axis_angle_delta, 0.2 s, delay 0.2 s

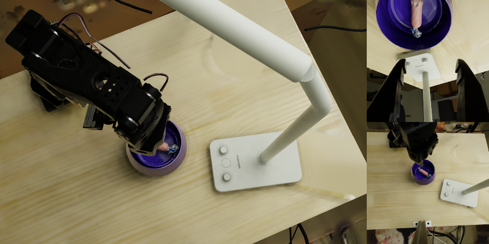R 143 84 100, 5 3 -100, -77 64 -2, 40. Camera 279 62 850, -17 8 -98, 44 90 0

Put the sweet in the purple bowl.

done
